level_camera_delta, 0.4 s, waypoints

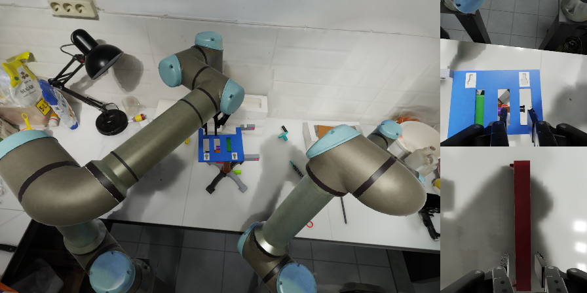R 611 1021 558, 0 100 -1, -12 -1 -99, 36. L -19 718 548, 1 97 -25, -100 0 -3, 27. Camera 1053, 1 83 56, 100 -2 0

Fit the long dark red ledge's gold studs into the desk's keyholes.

R500500499499500500464 L500500500500500500501
